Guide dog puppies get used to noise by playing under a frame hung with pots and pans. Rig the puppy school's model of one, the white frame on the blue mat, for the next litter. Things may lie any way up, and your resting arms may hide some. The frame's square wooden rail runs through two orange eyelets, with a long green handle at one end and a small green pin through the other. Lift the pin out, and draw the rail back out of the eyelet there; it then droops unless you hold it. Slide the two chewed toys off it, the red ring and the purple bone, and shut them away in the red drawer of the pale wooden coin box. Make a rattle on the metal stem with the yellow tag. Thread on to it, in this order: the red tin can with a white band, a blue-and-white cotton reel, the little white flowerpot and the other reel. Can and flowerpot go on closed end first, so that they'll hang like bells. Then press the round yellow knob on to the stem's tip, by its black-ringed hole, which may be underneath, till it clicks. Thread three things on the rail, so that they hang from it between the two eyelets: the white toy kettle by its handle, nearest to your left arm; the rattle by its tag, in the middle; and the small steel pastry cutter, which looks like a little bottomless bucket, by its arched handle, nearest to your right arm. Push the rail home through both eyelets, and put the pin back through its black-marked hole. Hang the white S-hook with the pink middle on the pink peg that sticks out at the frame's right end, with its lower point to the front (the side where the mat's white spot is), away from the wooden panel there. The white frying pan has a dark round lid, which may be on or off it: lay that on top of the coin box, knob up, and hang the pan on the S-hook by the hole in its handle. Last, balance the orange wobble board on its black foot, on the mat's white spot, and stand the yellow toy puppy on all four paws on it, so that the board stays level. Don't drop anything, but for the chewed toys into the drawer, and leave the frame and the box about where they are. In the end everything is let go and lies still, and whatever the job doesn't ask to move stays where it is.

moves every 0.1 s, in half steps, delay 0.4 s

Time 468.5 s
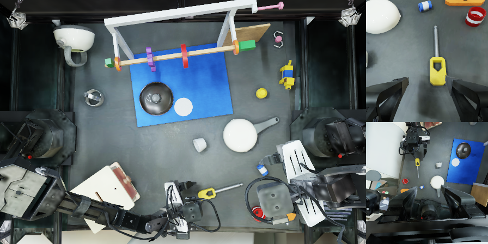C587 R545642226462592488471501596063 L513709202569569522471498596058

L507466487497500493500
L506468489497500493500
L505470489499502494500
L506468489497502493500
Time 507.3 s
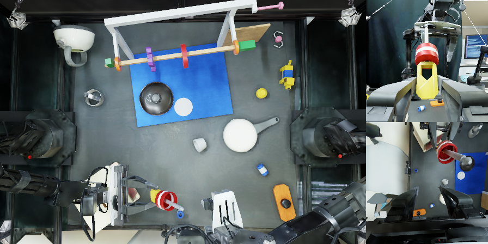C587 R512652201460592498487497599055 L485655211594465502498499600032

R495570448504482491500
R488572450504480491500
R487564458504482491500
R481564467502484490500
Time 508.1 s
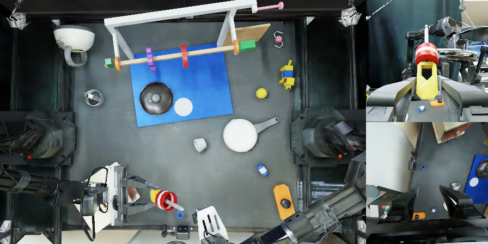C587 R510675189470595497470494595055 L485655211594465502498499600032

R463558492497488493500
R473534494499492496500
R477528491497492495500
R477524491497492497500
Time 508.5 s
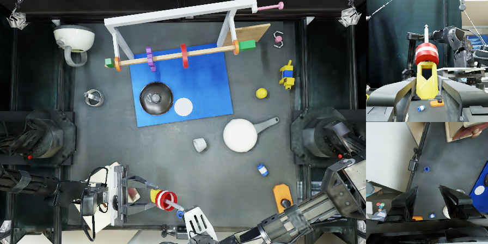C587 R505688187477597495460495592055 L485655211594465502498499600032

R479524495497492497500
R481518494496494499500
R483510492496494499500
R485508495
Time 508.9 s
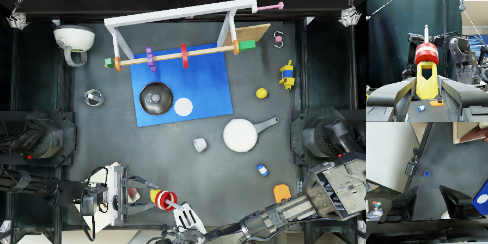C587 R501695186482598494455497589055 L485655211594465502498499600032

R487506493498496500500
R487506493
R487506493496496499500
R487502495
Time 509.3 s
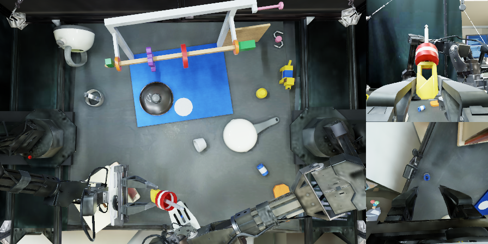C587 R499700186484598492452499588055 L485655211594465502498499600032

R491496496
R493492494
R495490495
R495492493
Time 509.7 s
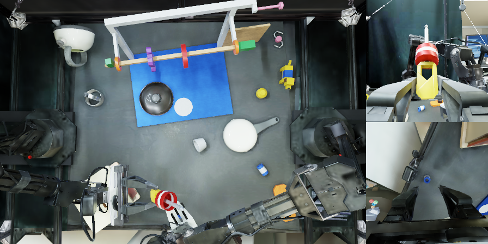C587 R498702185485598491450500587055 L485655211594465502498499600032

R495492495
R497490495
R497490495
R497490495
R495490495
R497490495
R497490495
R497490495
R497490495
R497490495
R497490495
R497490493
R497490495
R497490495
R497490495
R497490497
R497490497
R497490495
R497490495
R497492495
R499494496
R498494500
R501494496
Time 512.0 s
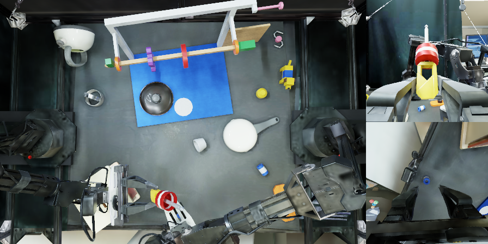C587 R497702185485598491450500587055 L485655211594465502498499600032

R503520497500498498500
R508546493500496498500
R508562492
R510566490503496497500
R508554492
R508542493
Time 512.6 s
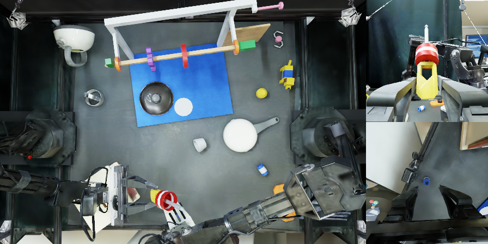C587 R496704185484598490450500586055 L485655211594465502498499600032

R508524492
R510514492
R510506494
R510506492
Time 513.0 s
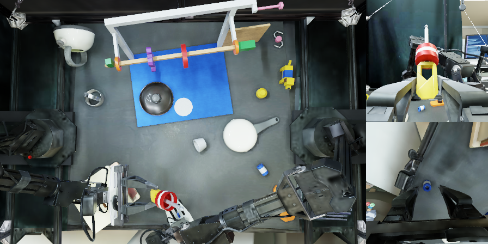C587 R496713185485598491450500586055 L485655211594465502498499600032

R510506490500498498460
R510506494500498498460
R510504492500498498469
R510502492500498498488
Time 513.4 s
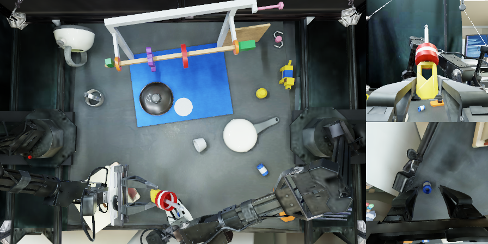C587 R496714185485598491450500586055 L485655211594465502498499600032

R510502494500498498488
R510504492500496500488
R506462491
R503418488497498503490
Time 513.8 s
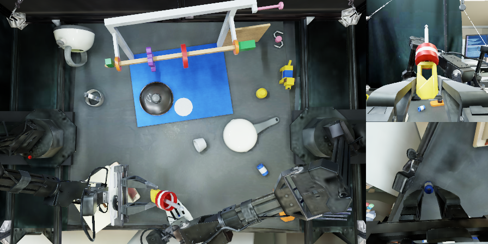C587 R496715185486599491450500586023 L485655211594465502498499600032

R504382474496486509490
R504364462495476515490
R512360455494466519490
R514360454493460521490
R514356464495460521490
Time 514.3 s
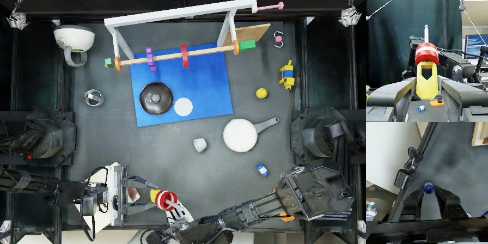C587 R496707185486599491448500585023 L485655211594465502498499600032

R516352473495462523490
R518352485495462523490
R518352492497464524490
R517356508499466524490
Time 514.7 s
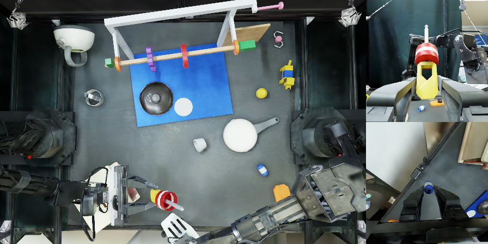C587 R497687179479597486430496571023 L485655211594465502498499600032

R517358516499468524490
R521362527499470524490
R521362535501472525490
R520370549503476523490
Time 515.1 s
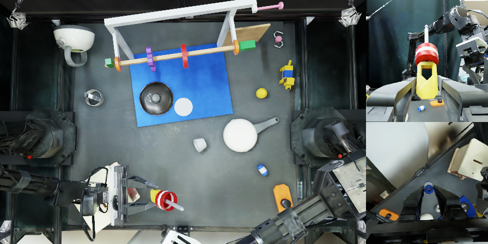C587 R498665179471594480417486554023 L485655211594465502498499600032

R520376558503478523490
R522386568507480522490
R523390575509482523490
R525402583512484519490
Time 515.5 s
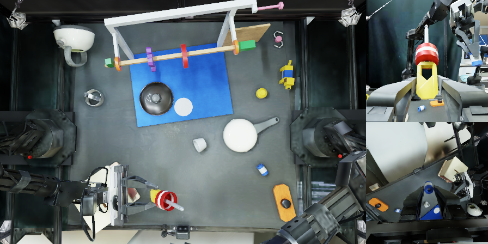C587 R501643184463590475411473536023 L485655211594465502498499600032

R523410591513486517490
R518436586513492513490
R513462572510498508490
R509480551509498506490
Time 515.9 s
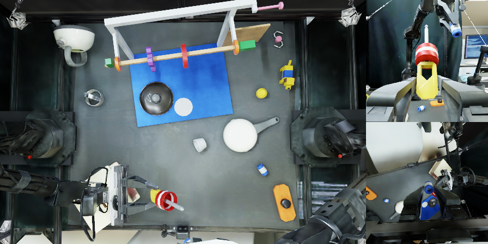C587 R504625197455586475411460521023 L485655211594465502498499600032

R508490539508498502490
R506496528506498501490
R501510515
R494516507
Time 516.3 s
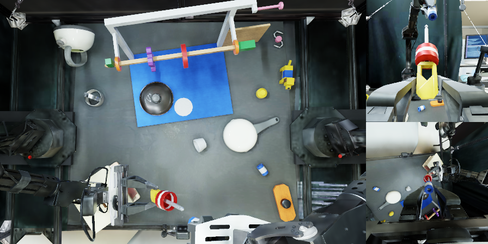C587 R506616210450584480413452514023 L485655211594465502498499600032

R491520502
R491520502
R494520499
R494520499
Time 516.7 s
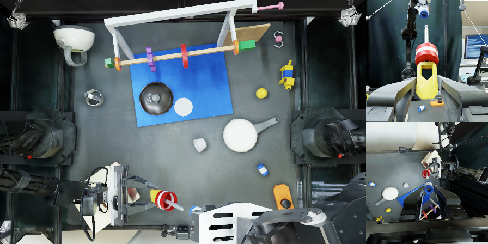C587 R506616214449584482414451512023 L485655211594465502498499600032

R494516499
R496512501
R500508498
R500508498
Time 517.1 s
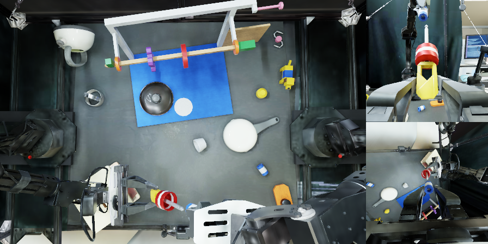C587 R504619214449584482414451512023 L485655211594465502498499600032

R500508500
R500508498
R502506498
R502506498
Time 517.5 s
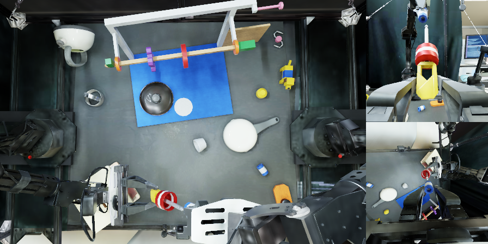C587 R503620214449584482414451512023 L485655211594465502498499600032

R502504500
R502506498
R502508498
R502506498
R502504498
R502504500
R502504498
hold
R502504498
R502504498
R502504498
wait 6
R497504495
R496508491
R495512487
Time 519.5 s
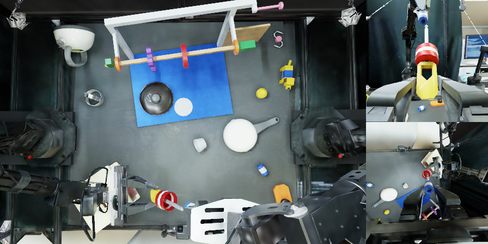C587 R504620214450584482414451512023 L485655211594465502498499600032

R495512487
R495514487
R494520482
R494520480503500497490
R493518484
R490522490
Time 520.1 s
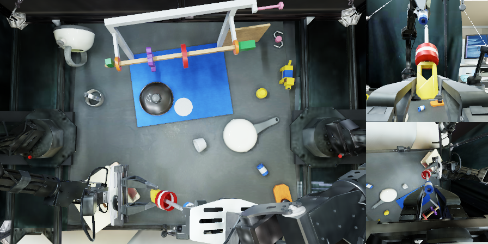C587 R503621214449584482414450513023 L485655211594465502498499600032

R490520492
R490522492
R489526494
R489526495
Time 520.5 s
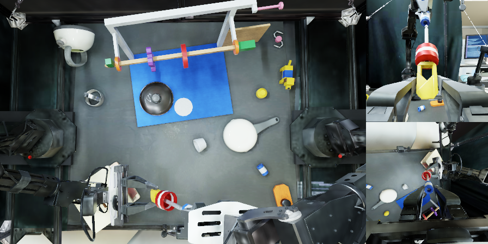C587 R502623213449584482414450513023 L485655211594465502498499600032

R486524497
R484526497
R486524499
R486526499
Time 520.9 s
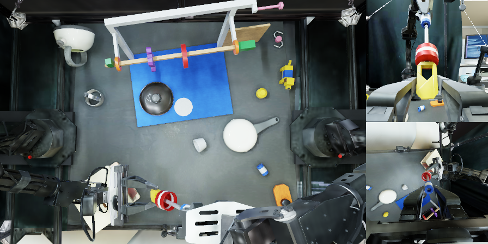C587 R501624212449584482414450513023 L485655211594465502498499600032

R486526499
R486528499
R486528499
R486526499
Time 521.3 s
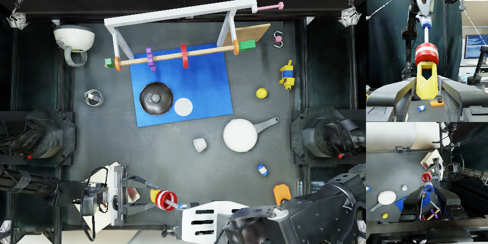C587 R500626212449584482414450513023 L485655211594465502498499600032

R486528497
R486528497
R486528499
R486530499
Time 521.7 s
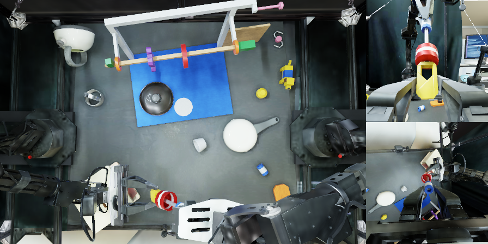C587 R498629212449584482414450513023 L485655211594465502498499600032

R486528497
R486526499
R488526499
R486528499
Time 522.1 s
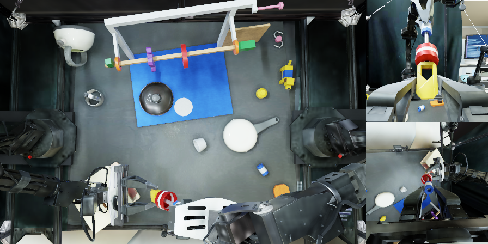C587 R497632212449584482414450513023 L485655211594465502498499600032

R486528499
R486528499
R486528499
R486526499
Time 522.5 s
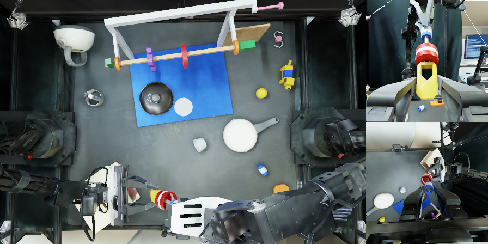C587 R495634212449584482414450513023 L485655211594465502498499600032

R486528499
R488528499
R486526499
R488528499
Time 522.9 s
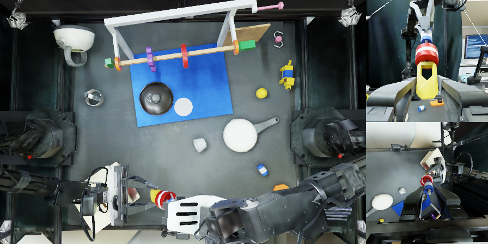C587 R494637212449584482414450513023 L485655211594465502498499600032

R488528499
R488528499
R490522500
R494518499
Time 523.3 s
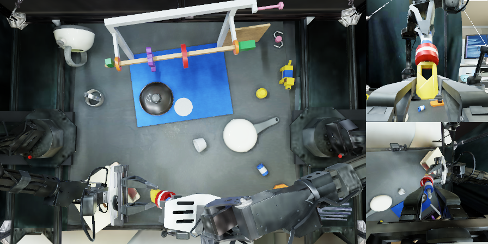C587 R492639212449584482414450513023 L485655211594465502498499600032

R496514499
R494512499
R496512499
R496512499
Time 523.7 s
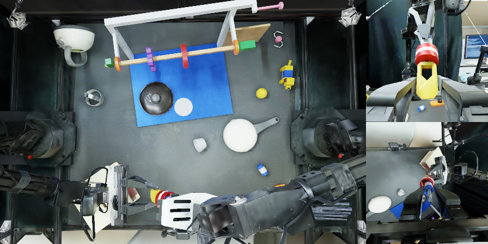C587 R491641212449584482414450513023 L485655211594465502498499600032

R496512499
R496512499
R496512499
R498510500
R498508500
R498508500
R498508500
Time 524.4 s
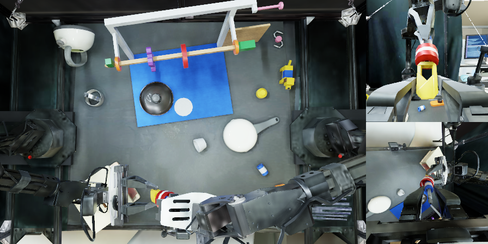C587 R491642212449584482414450513023 L485655211594465502498499600032

R498508500
R498508500
R498508500
R498508500
R498508500
R498508500
R498508500
R498508500
R498508500
R498508500
R498508498
R500508500
R498508500
R498508500498500498518
R498508500500500498518
R498508500500500498513
R498508498
R498506500
R498508500
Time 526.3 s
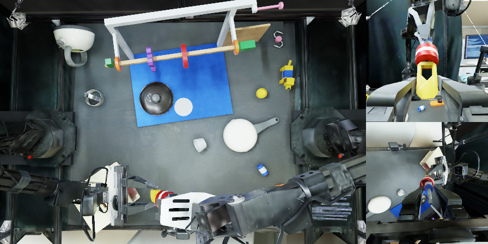C587 R491642212449584482414451513038 L485655211594465502498499600032

R498506500
R519470514500500500500
R539430529500500502500
R541434556498506502523
R531458572496510499523
R522484570499512496512
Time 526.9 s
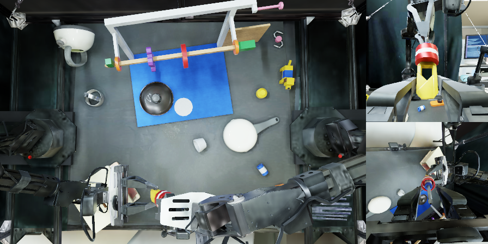C587 R492642212450585482413452513040 L485655211594465502498499600032

R513512570496522489500
R511530564493528484500
R506526546495524487500
R505528552495528487500
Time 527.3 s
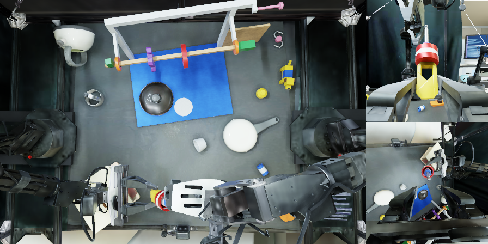C587 R497635223450585484414453517062 L485655211594465502498499600032

R504542556496532483500
R502538546497524485500
R501546549496526483500
R505554552494532482500
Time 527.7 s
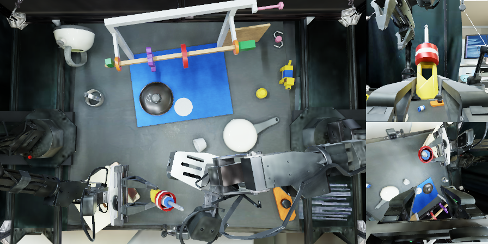C587 R498638233455588488414460532062 L485655211594465502498499600032

R504546540495526485500
R506554540498526483500
R508564539496528479500
R507558534498522481500
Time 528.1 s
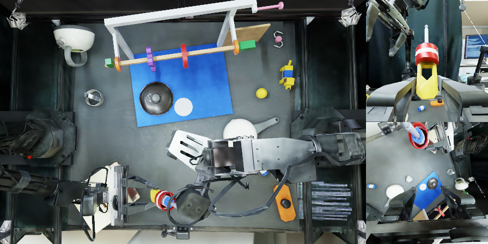C587 R499645242461592493418469548062 L485655211594465502498499600032

R510562531498522479500
R512572527497524477500
R512568521496522479500
R514572519499522477500
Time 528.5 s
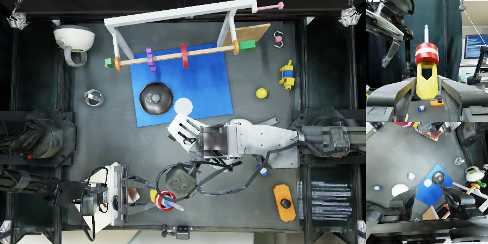C587 R501654249470595496424478561062 L485655211594465502498499600032

R519578514499522475500
R518578510499520475500
R520578502501518476500
R521580496504518474500
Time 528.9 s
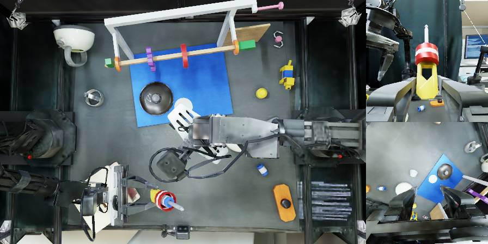C587 R503664253481598498431488571062 L485655211594465502498499600032

R523580489504516474500
R523582480506516475500
R523582470505516477500
R521578468507514477500
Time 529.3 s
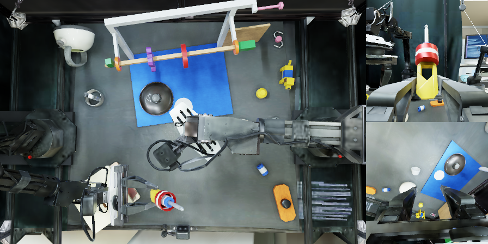C587 R506678254495600500440497580062 L485655211594465502498499600032

R515556477505508485500
R509544475506506489500
R506538473506508491500
R504536470508506492500
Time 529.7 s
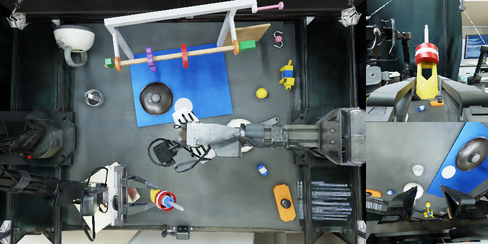C587 R510691251509600502450503587062 L485655211594465502498499600032

R506532473506504493500
R503526476505504495500
R504522480505502495500
R504518482505502495500
